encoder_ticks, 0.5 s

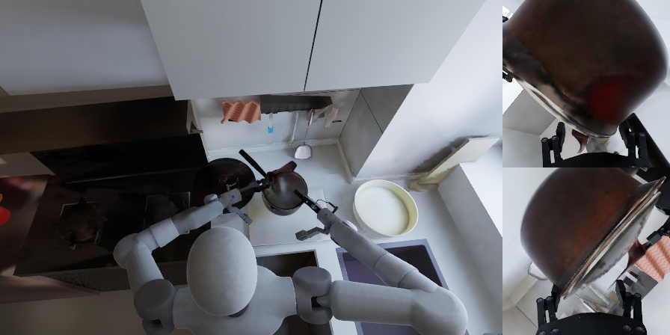R joints 35 111 -66 -131 -40 5 -6, 405 -295 175, 83 38 -42, 6 67 74, 71. L joints -59 28 80 -92 72 -5 2, 481 -146 178, 40 -91 -12, 61 36 -70, 71. Camera -82 -50 1224, 53 -3 -85, -9 -100 -2
2452,3316,1295,554,1594,2109,1979,71,1371,2367,2963,1002,2869,1992,2069,71

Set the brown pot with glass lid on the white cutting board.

2427,3380,1180,560,1566,2175,1837,70,1392,2243,3001,1082,2904,1992,2126,71
